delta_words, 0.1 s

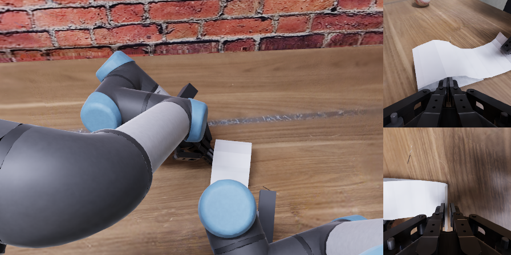R 64 764 401, 6 91 41, -12 42 -90, 8. L 44 772 556, 71 61 -34, -44 0 -90, 1. Camera 799, 0 77 64, 100 0 0

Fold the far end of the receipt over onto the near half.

R right 0 tipaway 0 close 8 L right 2 near 2 tipaway 0 close 1
